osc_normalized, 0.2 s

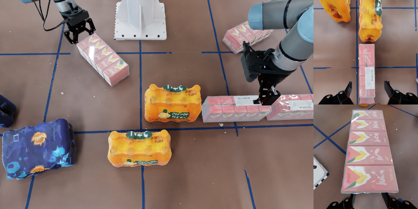R 162 -261 25, 29 24 -93, 64 -77 0, 69. L 543 375 201, 0 0 -100, -100 1 0, 88. Camera 852 -4 791, -42 7 -90, 6 100 5

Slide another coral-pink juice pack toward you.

[0.133, 0.198, 0.002, -0.002, 0.001, -0.217, -0.59, 0.000, 0.000, 0.000, 0.000, 0.000, 0.000, -1.00]
